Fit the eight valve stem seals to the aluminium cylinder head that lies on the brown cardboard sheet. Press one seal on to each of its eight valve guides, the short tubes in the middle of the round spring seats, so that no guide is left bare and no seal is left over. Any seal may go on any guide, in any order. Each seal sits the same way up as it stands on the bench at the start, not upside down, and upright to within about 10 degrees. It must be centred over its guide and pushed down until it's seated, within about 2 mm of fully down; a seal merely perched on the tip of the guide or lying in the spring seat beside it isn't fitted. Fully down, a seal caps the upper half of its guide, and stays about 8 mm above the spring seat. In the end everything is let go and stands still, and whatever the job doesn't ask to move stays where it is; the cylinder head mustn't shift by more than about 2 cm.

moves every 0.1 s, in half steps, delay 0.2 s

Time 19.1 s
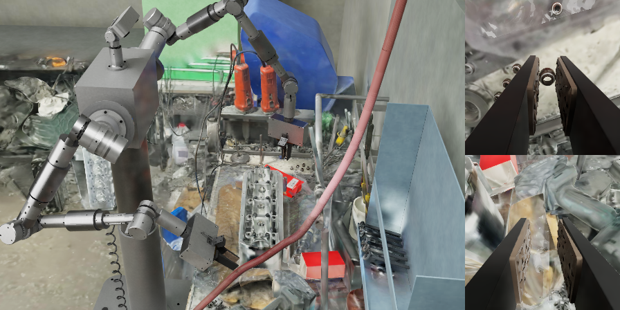C536 R499797523578562494491501400019e351772537 L548817686500600499414500551012e497665696

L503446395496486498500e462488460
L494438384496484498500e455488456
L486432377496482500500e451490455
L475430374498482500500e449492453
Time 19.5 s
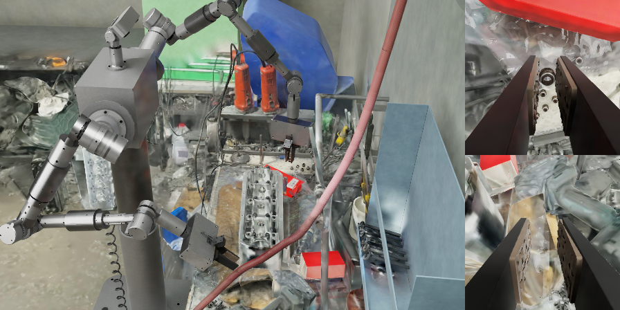C536 R499797523578562494491501400019e351772537 L550806666500600496409501541012e491664688

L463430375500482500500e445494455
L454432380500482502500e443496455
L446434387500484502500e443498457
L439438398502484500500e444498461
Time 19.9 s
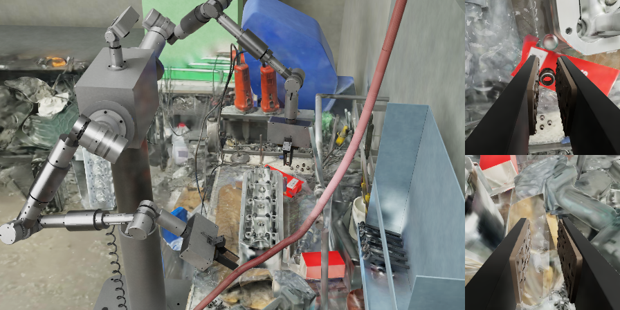C536 R499797523578562494491501400019e351772537 L543791639500600495403501526012e480662678

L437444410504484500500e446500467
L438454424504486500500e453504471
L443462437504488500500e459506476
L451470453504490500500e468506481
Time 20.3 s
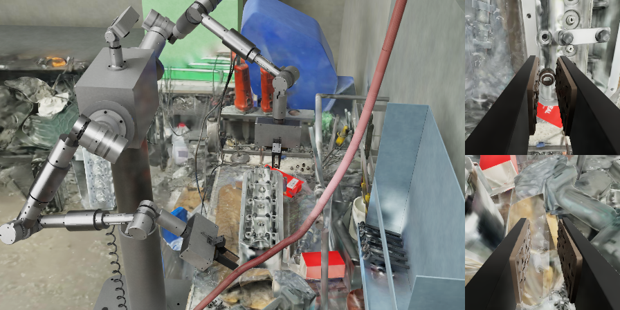C536 R499797523578562494491501400019e351772537 L532779619499600496401500513012e469661671

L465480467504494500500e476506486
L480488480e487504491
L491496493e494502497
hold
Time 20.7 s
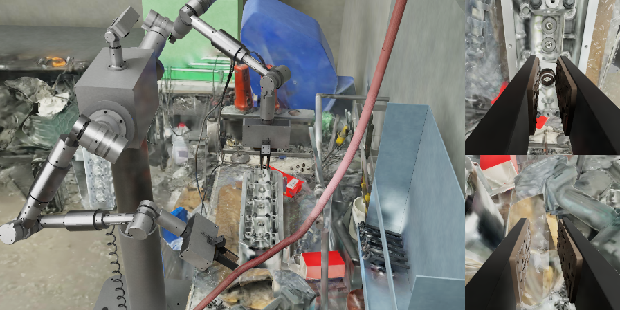C536 R499797523578562494491501400019e351772537 L522773608500600499400500506012e462662667

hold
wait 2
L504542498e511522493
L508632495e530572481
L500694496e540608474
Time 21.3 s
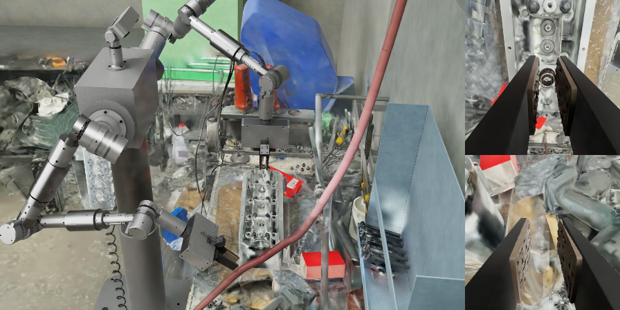C536 R499797523578562494491501400019e351772537 L521773607501600499400501506012e462664666

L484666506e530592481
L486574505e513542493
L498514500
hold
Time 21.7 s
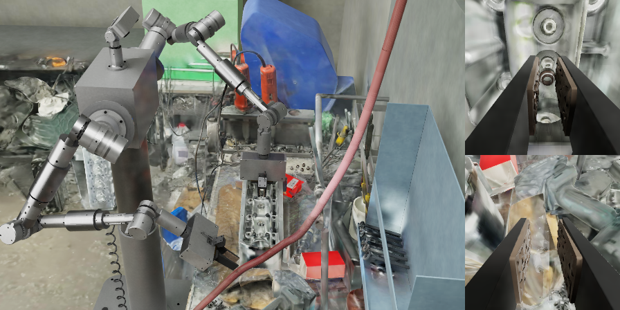C536 R499797523578562494491501400019e351772537 L520804608500600500400500506012e467680662

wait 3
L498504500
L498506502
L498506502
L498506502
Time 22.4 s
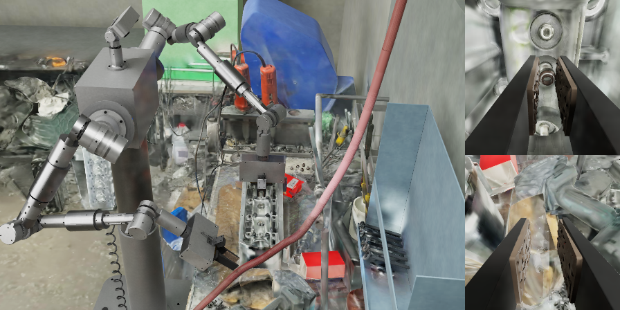C536 R499797523578562494491501400019e351772537 L520805607500600500400500506012e467680662

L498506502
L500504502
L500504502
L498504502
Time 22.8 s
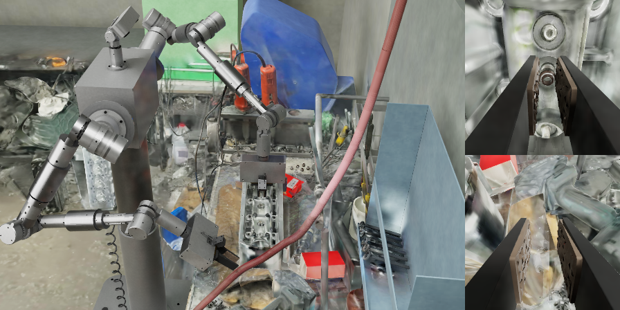C536 R499797523578562494491501400019e351772537 L520806607500600499400501506012e467680662

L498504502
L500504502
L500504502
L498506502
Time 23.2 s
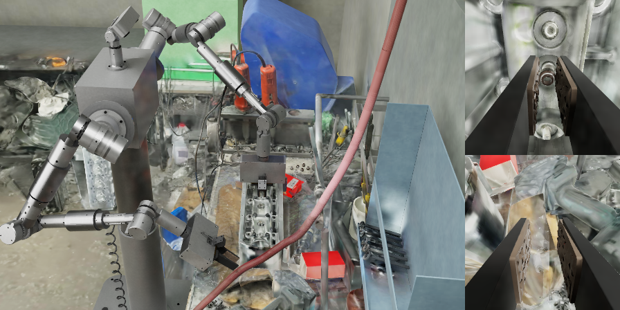C536 R499797523578562494491501400019e351772537 L520806607501600499400501506012e467680662

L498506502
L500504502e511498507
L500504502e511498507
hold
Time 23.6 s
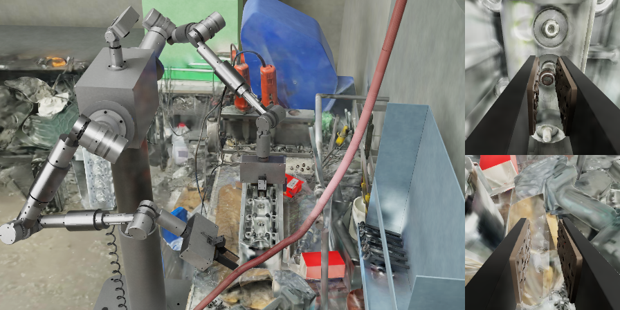C536 R499797523578562494491501400019e351772537 L520807608501600499400501506012e468681662

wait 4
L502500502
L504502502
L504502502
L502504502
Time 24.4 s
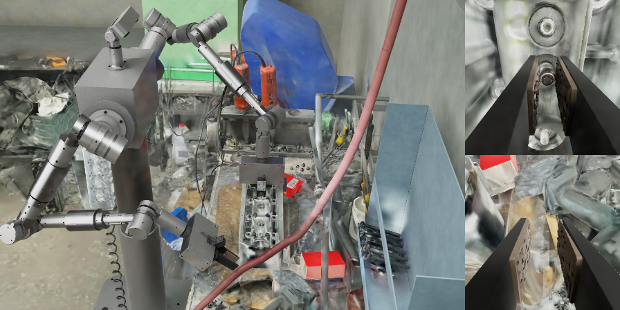C536 R499797523578562494491501400019e351772537 L520808608500600499400500506012e469681663

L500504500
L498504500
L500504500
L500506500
